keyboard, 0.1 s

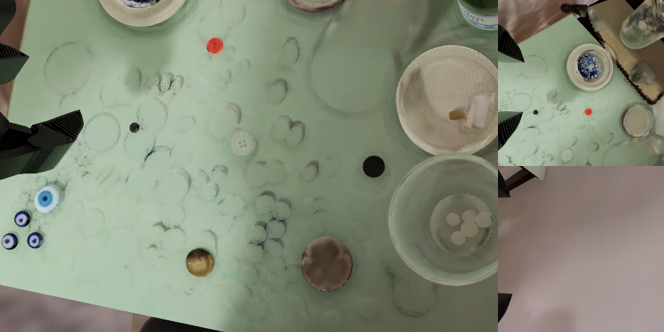R 233 692 243, -1 59 81, 100 -2 3, 94. L -359 771 147, 18 94 28, 69 8 -72, 56. Camera 859, -25 96 11, 97 25 0

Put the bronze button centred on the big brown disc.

L> d2 f2 s3 k1 j1 x8
